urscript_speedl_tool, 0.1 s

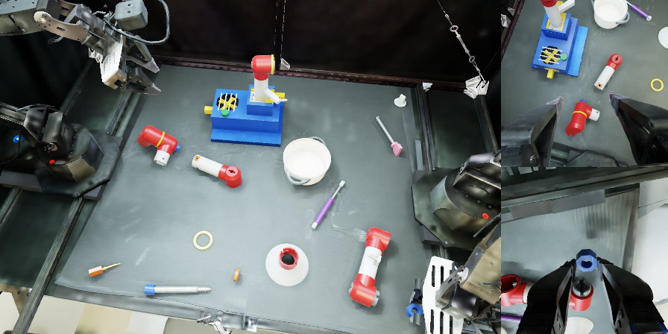R 310 727 131, 0 100 1, -30 1 -95, 25. L -209 512 548, 61 78 11, 17 0 -99, 59. Camera 777, -1 84 54, 100 2 0

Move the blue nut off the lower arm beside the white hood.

speedl(in_tool([-0.224, 0.006, -0.083, -0.01, 0.00, -0.07]), a=5) # right
rq_move(255) # right
speedl(in_tool([0.000, 0.000, 0.000, 0.00, 0.00, 0.00]), a=5) # left
rq_move(15) # left
